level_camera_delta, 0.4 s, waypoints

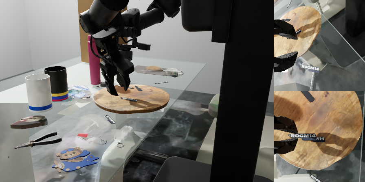R -68 397 1241, -6 99 -13, -41 -15 -90, 13. L -64 367 1049, 19 89 42, -78 40 -48, 37. Camera 481, 0 33 94, 100 -1 0

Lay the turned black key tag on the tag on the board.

R484526486515499494487 L463558463459510522501
